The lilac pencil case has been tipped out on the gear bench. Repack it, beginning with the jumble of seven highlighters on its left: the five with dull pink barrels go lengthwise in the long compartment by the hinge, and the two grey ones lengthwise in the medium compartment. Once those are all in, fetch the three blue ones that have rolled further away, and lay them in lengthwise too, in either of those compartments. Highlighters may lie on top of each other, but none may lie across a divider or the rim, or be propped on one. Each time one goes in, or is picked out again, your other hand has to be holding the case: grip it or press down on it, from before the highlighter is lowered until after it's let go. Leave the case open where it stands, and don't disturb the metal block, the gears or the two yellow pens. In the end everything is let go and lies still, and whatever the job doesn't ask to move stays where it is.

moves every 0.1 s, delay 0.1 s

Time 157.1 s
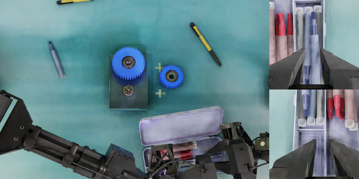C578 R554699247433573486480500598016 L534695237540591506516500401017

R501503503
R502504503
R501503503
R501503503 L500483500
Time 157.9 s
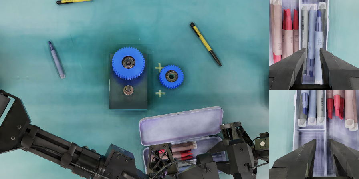C578 R554699247433573486480500598016 L532686238536593510522503402017

R502504503 L483444519499481496500
R501503503 L478464522499480497500
R501503503 L476477524500480498500
R501503503 L476485526500480499500
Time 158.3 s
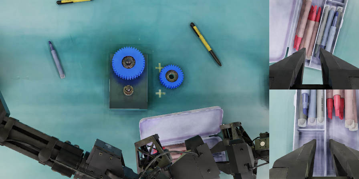C578 R554699247433573486480500598016 L525674245535592519545501411017

R501503503 L474489527500480499500
R501503503 L472490530500479499500
R501503503 L471490533501479499500
R501504503 L471491535501480499500
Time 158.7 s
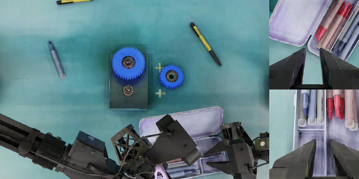C578 R554699247433573486480500598016 L515673253529592527567501425017

R501503503 L471492536501480499500
R501503503 L478492528500486499500
R501503503 L477493528500487500500
R501503503 L474494530500485500500
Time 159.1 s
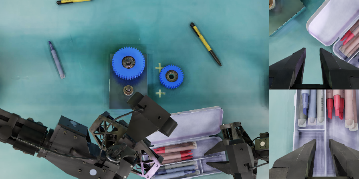C578 R554699247433573486480500598016 L506672262523592533580501440017

R501504503 L476495529501486500500
R501503503 L475496531501486500500
R501503503 L472497532501486500500
R501503503 L472497533501485500500
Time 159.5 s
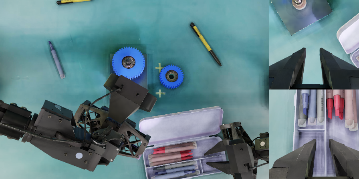C578 R554699247433573486480500598016 L497671271518591536589500455017

R501503503 L471497533501485500500
R501503503 L470498533501486501500
R501504503 L469498534501486501500
R501503503 L468499535500485501500
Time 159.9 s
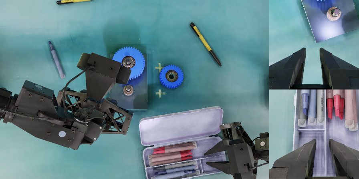C578 R554699247433573486480500598016 L487670281512591539596500471017

R501503503 L467500535500485501500
R501503503 L467500534500485501500
R501503503 L468502533501485502500
R501503503 L468502532501485502500
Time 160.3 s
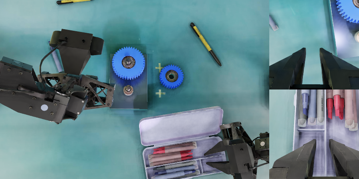C578 R554699247433573486480500598016 L476669292505591540599499488017

R501504503 L467503532500485502500
R501504503 L466504533500485502500
R501503503 L466505533500485502500
R501503503 L467506532500485502500
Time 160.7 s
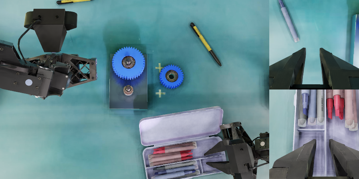C578 R554699247433573486480500598016 L466670303498591541600500506017

R501503503 L471517527500485502500
R501503503 L474528523500485502500
R501503503 L478532520500486503500
R501503503 L485522513500491503500
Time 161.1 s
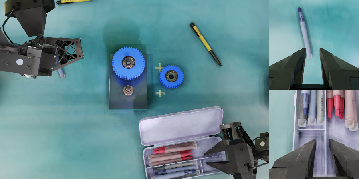C578 R554699247433573486480500598016 L457675310493592539597498523017

R501503503 L490523509501492504500
R501504503 L493525504501493504500
R501503503 L494526504500493504500
R501503503 L494523504500494504500
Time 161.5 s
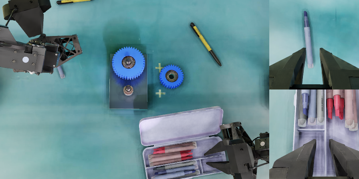C578 R554699247433573486480500598016 L456682312489592539595498531017

R501503503 L493519504500494504500
R501503503 L494517503500496504500
R501503503 L493516503500497504500
R501504503 L493515503500498504500
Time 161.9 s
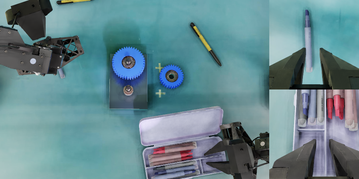C578 R554699247433573486480500598016 L456686312487592538593498536017

R501504503 L494514503500498504500
R501503503 L495515503500498504500
R501503503 L494512503500498503500
R501504504 L494509503501498503500
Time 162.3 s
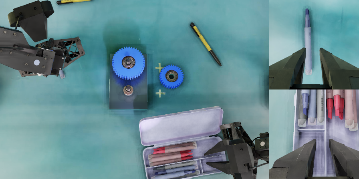C578 R554699247433573486480500598016 L456688312487592537593498537017

R501503503 L494507502501499504500
R501503503 L493506502500499504500
R501503503 L493506502500499504500
R501503503 L494505502500499504500
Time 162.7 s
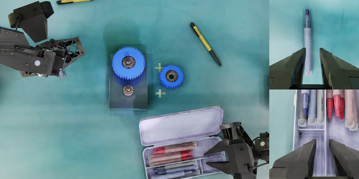C578 R554699247433573486480500598016 L456689312486592538593498537017

R501503503 L495505502500499503500
R501503503 L497503502
R501503503 L498502501
R501503503
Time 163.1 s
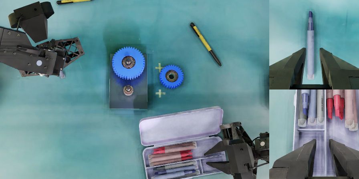C578 R554699247433573486480500598016 L455690313484591538592500538017

R501503503
R501503503
R501503503 L499507501500500500505
R501503503 L498513502500500500505
R501503503 L498511502
R501503503 L499510501
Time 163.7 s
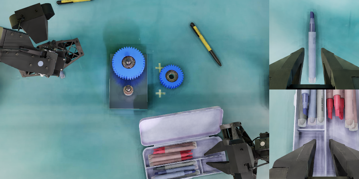C578 R554699247433573486480500598016 L454693313483591537592501538021

R501503503 L499510501
R501503503 L500510501
R502504503 L500509501
R501503503 L500508501
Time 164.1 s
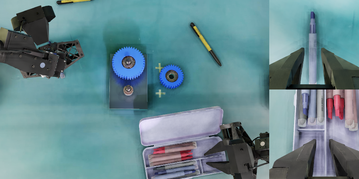C578 R554699247433573486480500598016 L454697313483591538592501538021

R501503503 L501508500
R501503503 L500508501
R501503503 L500506501
R501503503 L501503501
